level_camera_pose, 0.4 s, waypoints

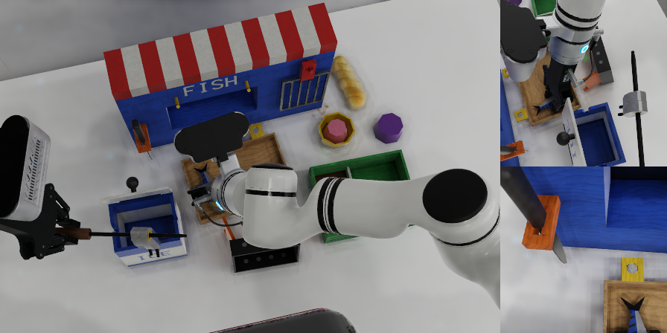R -63 999 310, -26 91 33, 91 12 39, 26. L -226 803 191, 38 93 -1, -5 1 -100, 14. Camera 1032, 0 95 33, 100 0 0
R484750328474591533591512539026 L443701298538593499495501400014

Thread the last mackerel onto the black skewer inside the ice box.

R484747328473591532591513540010 L444701298538593498495500400000
